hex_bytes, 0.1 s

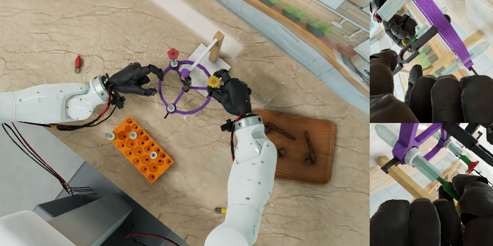R 81 1109 239, -90 21 38, -41 -14 -90, 9, tips -21 -122 185, -6 -143 192, -24 -119 109, -11 -114 98, 0 -120 88. L -75 1123 232, 89 -1 -46, 46 0 89, 26, tips -42 135 200, -33 162 194, -32 128 106, -16 126 95, -5 130 83. Camera 1292, 0 99 11, 100 0 0

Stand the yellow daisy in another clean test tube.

800800800800800800FFF800800800800800800800800800800800800800800800800800800800800800AFE800800800800800800800800800800800800800800800
